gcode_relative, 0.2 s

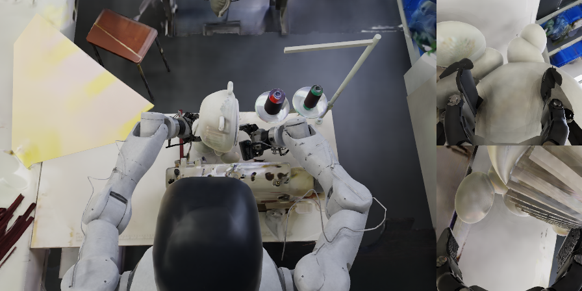R 492 -116 101, 9 78 -62, 88 23 41, 120. L 557 36 108, 29 -59 -75, 91 -8 41, 72. Camera 62 -28 1394, 31 0 -95, -2 -100 0

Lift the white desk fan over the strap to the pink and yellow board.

T1 G91 G1 X0.9 Y3.5 Z2.1 A-0.5 B-0.4 C-0.1 S119.9
T2 G91 G1 X1.0 Y3.8 Z2.0 A0.3 B0.1 C-0.2 S71.4
